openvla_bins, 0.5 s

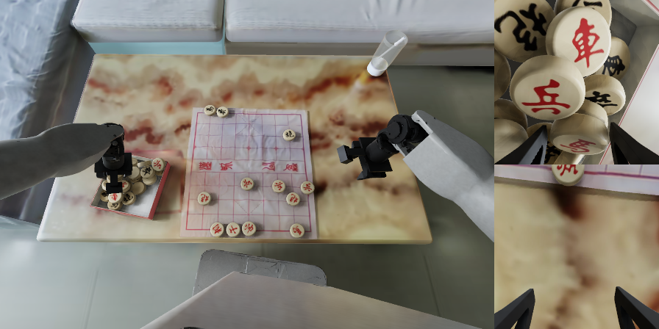R 332 9 735, -15 42 89, -9 -91 41, 67. L -444 38 823, -37 52 77, -89 5 -45, 52. Base. Head 8 68. Camera 822, 0 -38 -93

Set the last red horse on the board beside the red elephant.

128 128 128 128 128 128 193 128 128 129 128 128 128 108 128 128 128 128 128
